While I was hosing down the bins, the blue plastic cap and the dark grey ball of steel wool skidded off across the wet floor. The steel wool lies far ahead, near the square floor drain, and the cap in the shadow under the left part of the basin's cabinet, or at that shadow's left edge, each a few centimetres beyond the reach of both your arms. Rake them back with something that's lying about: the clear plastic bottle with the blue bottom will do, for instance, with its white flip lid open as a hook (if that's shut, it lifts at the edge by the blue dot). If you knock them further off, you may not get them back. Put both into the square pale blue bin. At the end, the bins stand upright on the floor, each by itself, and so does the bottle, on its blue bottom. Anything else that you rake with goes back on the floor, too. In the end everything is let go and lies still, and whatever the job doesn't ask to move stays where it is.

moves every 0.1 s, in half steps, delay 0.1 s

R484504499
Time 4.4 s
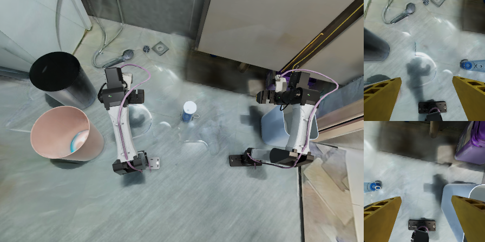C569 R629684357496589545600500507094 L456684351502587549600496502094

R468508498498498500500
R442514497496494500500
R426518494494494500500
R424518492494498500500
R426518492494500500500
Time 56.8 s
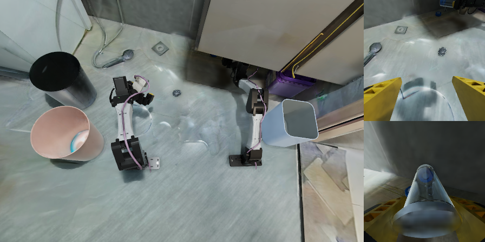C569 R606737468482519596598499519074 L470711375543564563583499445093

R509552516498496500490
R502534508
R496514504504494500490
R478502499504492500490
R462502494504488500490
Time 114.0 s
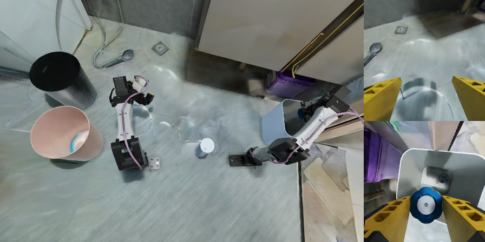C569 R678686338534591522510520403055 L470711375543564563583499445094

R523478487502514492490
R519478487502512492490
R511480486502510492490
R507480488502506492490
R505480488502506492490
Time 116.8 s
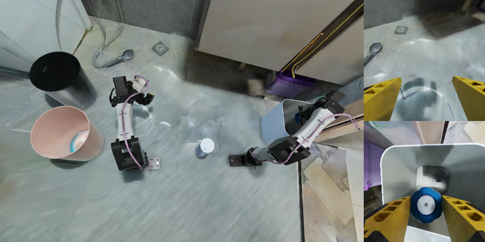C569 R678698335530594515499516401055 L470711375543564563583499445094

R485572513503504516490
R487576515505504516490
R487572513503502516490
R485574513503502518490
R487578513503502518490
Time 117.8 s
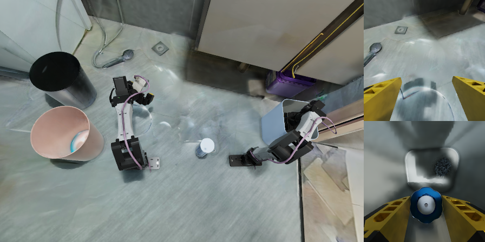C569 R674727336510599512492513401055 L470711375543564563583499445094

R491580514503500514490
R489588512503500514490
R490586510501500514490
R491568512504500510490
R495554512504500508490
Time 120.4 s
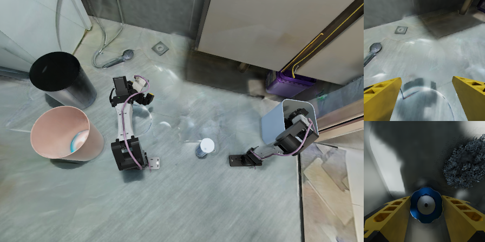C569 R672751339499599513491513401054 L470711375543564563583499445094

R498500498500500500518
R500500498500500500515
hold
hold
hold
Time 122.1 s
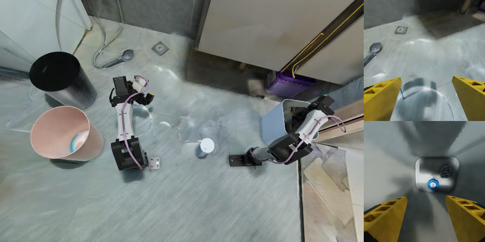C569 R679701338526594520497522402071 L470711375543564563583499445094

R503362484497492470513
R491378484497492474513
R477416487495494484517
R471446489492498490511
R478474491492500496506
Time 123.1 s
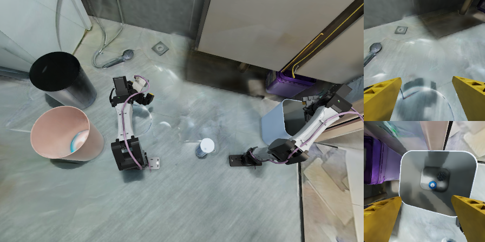C569 R675681336536591520505520402094 L470711375543564563583499445094

R506488502502502494500
R506494502
R504498502
hold
R502498504
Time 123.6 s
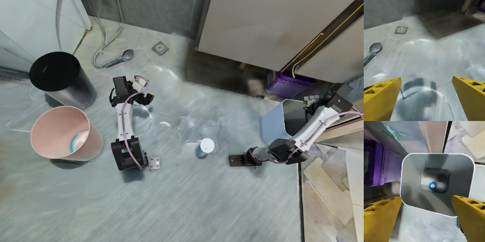C569 R675680336538590520504520402094 L470711375543564563583499445094

hold
hold
hold
hold
hold
hold
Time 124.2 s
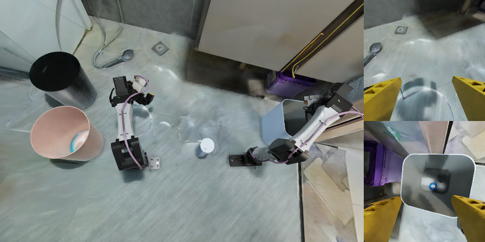C569 R675680337538590521505520402094 L470711375543564563583499445094

hold
hold
hold
hold
hold
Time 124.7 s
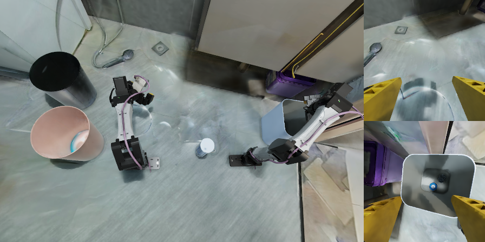C569 R675680337538590521505520402094 L470711375543564563583499445094

hold
hold
hold
hold
hold
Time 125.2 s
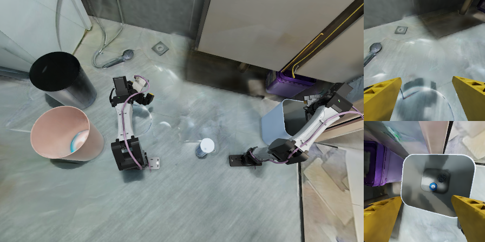C569 R675680337538590521505520402094 L470711375543564563583499445094

done
